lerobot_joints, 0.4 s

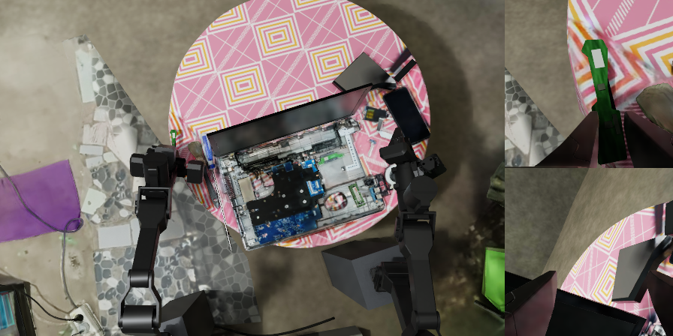R joints -18 55 34 3 -1 57, 331 -416 219, 91 -29 -31, -41 -43 -80, 54. L joints -19 115 75 -8 3 4, 488 131 56, 61 -27 -74, -41 -91 -1, 13. Camera 227 -12 1511, 11 -3 -99, -31 -95 0
{"right_j1.pos": -18.4, "right_j2.pos": 54.8, "right_j3.pos": 33.8, "right_j4.pos": 3.2, "right_j5.pos": -0.8, "right_j6.pos": 57.3, "right_grip.pos": 62, "left_j1.pos": -19.2, "left_j2.pos": 115.3, "left_j3.pos": 75.2, "left_j4.pos": -7.6, "left_j5.pos": 3.5, "left_j6.pos": 4.3, "left_grip.pos": 15}

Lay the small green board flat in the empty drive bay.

{"right_j1.pos": -18.4, "right_j2.pos": 54.8, "right_j3.pos": 33.8, "right_j4.pos": 3.2, "right_j5.pos": -0.8, "right_j6.pos": 57.3, "right_grip.pos": 63, "left_j1.pos": -19.9, "left_j2.pos": 113.6, "left_j3.pos": 73.6, "left_j4.pos": -7.2, "left_j5.pos": 3.2, "left_j6.pos": 3.7, "left_grip.pos": 11}
